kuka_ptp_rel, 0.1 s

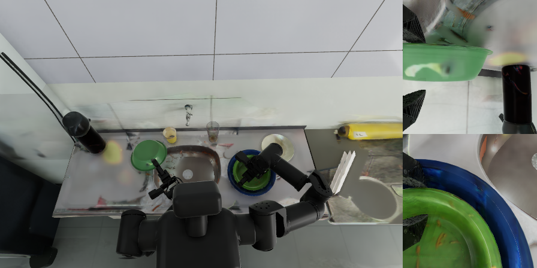R joints -38 -65 50 -113 -77 78 3, 301 -263 38, -7 26 -96, 63 -74 -24, 40. L joints 1 10 -43 -97 109 -77 -6, 457 260 78, 81 55 -19, 16 10 98, 67. Camera -82 -21 1329, 50 -2 -87, -6 -100 -1

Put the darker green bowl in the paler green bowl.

R: PTP_REL {A1 -1.61, A2 -0.70, A3 2.33, A4 -0.07, A5 -0.98, A6 -1.44, A7 -0.31}
R: GRIP(21.2)
L: PTP_REL {A1 -0.49, A2 0.62, A3 -0.50, A4 -0.68, A5 -1.31, A6 -0.62, A7 0.50}
L: GRIP(34.8)
